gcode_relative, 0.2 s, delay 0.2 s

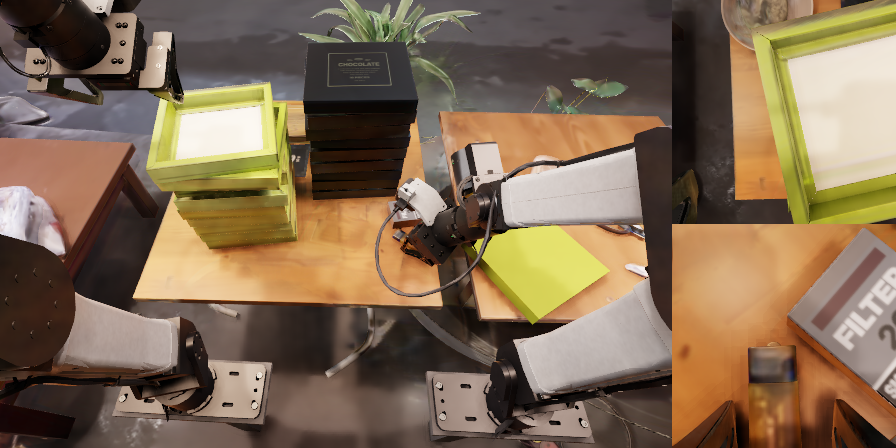R 270 -114 14, 31 41 -86, 79 -61 0, 49. L 274 271 309, 43 1 -90, 4 -100 1, 98. Camera -85 8 559, 58 4 -82, 5 -100 -1

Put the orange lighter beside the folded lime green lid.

T1 G91 G1 X0.0 Y-0.6 Z-0.2 A0.0 B0.1 C0.0 S25.8
